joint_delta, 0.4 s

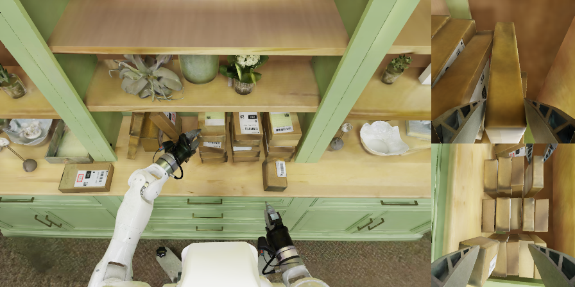R joints 27 60 -90 -132 -73 6 -15, 335 -185 117, 96 25 -15, 14 4 99, 57. L joints 74 -63 -74 -93 -129 21 20, 615 71 190, 79 -60 -12, 15 -1 99, 40. Camera -3 3 1085, 54 0 -84, -1 -100 -1

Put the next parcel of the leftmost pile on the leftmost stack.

L500499501498500500498460
